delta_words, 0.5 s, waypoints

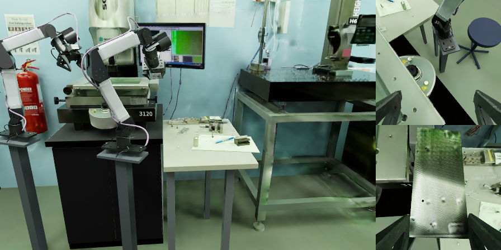R -158 184 1299, 5 77 64, 99 -10 4, 59. L -554 148 1318, 60 69 -41, -55 -1 -83, 74. Camera 515, 0 32 95, 100 -1 0

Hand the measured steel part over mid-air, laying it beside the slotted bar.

R right 63 down 22 near 11 tipaway 4 cw 2 tipleft 2 close 41 L right 0 tipaway 0 close 1
